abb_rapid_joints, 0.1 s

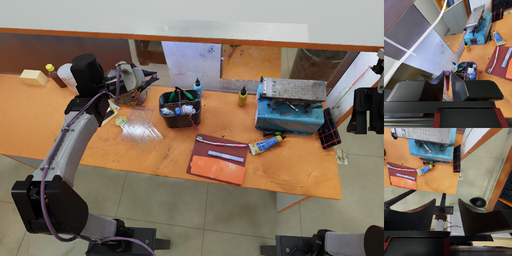R joints -12 87 113 -88 -6 -12, 280 -358 319, 47 0 -88, 2 -100 1, 62. L joints 2 93 78 -4 60 49, 454 192 306, 50 -85 -15, -77 -35 -54, 16. Camera -2 4 854, 45 10 -89, 6 -99 -8
T_ROB_R: MoveAbsJ [-11.7,87.2,113.4,-88.4,-5.9,-11.5], vmax, fine, tool0;
T_ROB_R: g_MoveTo 61.6;
T_ROB_L: MoveAbsJ [1.7,92.8,78.4,-4.1,60.4,49.2], vmax, fine, tool0;
T_ROB_L: g_MoveTo 15.8;

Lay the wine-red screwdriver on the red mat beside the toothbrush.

T_ROB_R: g_MoveTo 60.6;
T_ROB_L: MoveAbsJ [-3.0,91.5,77.2,-4.5,58.3,49.1], vmax, fine, tool0;
T_ROB_L: g_MoveTo 0.0;
